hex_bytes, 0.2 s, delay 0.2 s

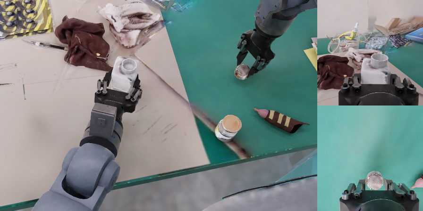R 322 797 540, 0 100 0, 55 0 -84, 39. L 8 765 482, 18 33 93, 98 0 -19, 58. Camera 852, 10 88 46, 99 -12 0

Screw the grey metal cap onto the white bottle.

800800800800800800FFF7E4BC38D04EC7EC943D60
